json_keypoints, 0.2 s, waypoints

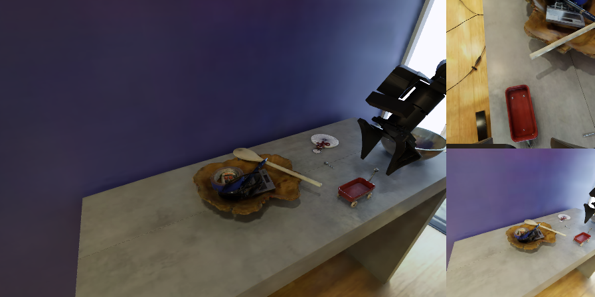R 359 188 111, 12 60 -79, 97 -23 -2, 74. Camera 149 768 456, 74 -42 -52, -50 -86 -2
{"arm": {"points": [343.8, 115.6, 206.2, 313.0, 198.3, 112.3, 404.5, 177.0, 110.6]}}

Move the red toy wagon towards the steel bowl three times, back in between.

{"arm": {"points": [346.6, 122.5, 200.1, 314.7, 204.5, 106.0, 407.0, 186.7, 106.2]}}
